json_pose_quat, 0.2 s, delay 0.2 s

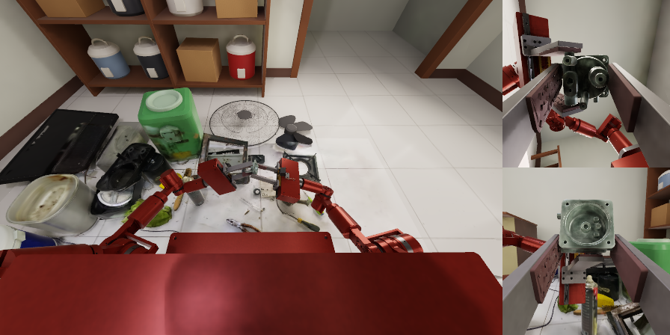R 470 -18 369, 12 95 30, 99 -13 0, 43. L 472 -3 382, 12 -94 32, 3 33 94, 39. Base. Camera 114 -2 884, 58 0 -81, -1 -100 0
{"right": {"position": [0.470, -0.018, 0.369], "rotation": [0.533, -0.444, -0.392, -0.604], "gripper": 0.043}, "left": {"position": [0.472, -0.003, 0.382], "rotation": [0.813, 0.579, 0.059, 0.021], "gripper": 0.039}, "base": [0.000, 0.000, 0.000]}

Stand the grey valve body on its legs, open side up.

{"right": {"rotation": [0.533, -0.444, -0.391, -0.605], "gripper": 0.000}, "left": {"gripper": 0.034}, "base": [0.000, 0.019, 0.000]}
